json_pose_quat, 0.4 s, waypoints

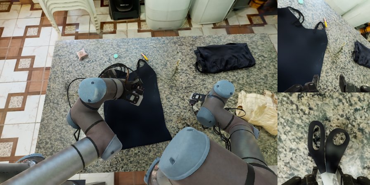R 404 -417 45, 0 0 -100, -50 87 0, 39. L 457 -60 266, 40 -45 -80, 28 -77 57, 44. Camera 99 -66 1000, 41 -1 -91, -2 -100 0
{"right": {"position": [0.404, -0.417, 0.045], "rotation": [0.002, 0.258, -0.966, 0.000], "gripper": 0.039}, "left": {"position": [0.457, -0.060, 0.266], "rotation": [0.274, 0.927, 0.199, 0.159], "gripper": 0.044}}

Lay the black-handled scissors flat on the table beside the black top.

{"right": {"position": [0.432, -0.340, 0.109], "rotation": [0.041, 0.202, -0.973, -0.109], "gripper": 0.000}}
